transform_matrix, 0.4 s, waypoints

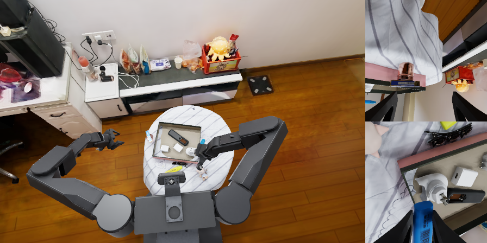R 306 -148 114, 22 29 -93, 40 85 35, 22. L 440 326 114, 29 -57 -77, 89 45 0, 64. Camera -14 -35 1238, 43 -3 -90, -8 -100 -1
right matrix: -0.892 0.395 0.219 0.306 0.446 0.848 0.286 -0.148 -0.073 0.352 -0.933 0.114; gripper: 0.022
left matrix: -0.341 0.895 0.288 0.440 0.687 0.446 -0.573 0.326 -0.642 0.002 -0.767 0.114; gripper: 0.064

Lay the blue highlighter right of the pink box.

right matrix: -0.995 0.058 0.085 0.318 0.084 0.935 0.345 -0.259 -0.060 0.351 -0.935 0.106; gripper: 0.000
left matrix: -0.340 0.895 0.288 0.440 0.687 0.446 -0.574 0.326 -0.642 0.003 -0.766 0.114; gripper: 0.065
